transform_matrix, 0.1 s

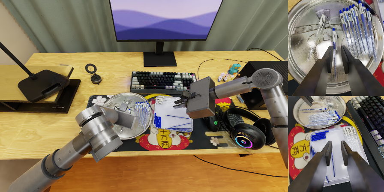R 589 -74 83, 19 61 -77, 95 -30 0, 17. L 546 154 43, 44 -13 -89, -30 -95 -1, 14. Camera 287 71 567, 58 0 -81, 1 -100 0
right matrix: 0.231 0.953 0.194 0.589 0.730 -0.302 0.613 -0.074 0.643 0.000 -0.766 0.083; gripper: 0.017
left matrix: 0.846 -0.303 0.439 0.546 -0.274 -0.953 -0.128 0.154 0.457 -0.012 -0.890 0.043; gripper: 0.014

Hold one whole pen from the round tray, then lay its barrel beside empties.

right matrix: 0.232 0.953 0.194 0.589 0.730 -0.302 0.613 -0.074 0.643 0.000 -0.766 0.082; gripper: 0.016
left matrix: 0.852 -0.294 0.433 0.545 -0.268 -0.956 -0.123 0.156 0.450 -0.011 -0.893 0.040; gripper: 0.015
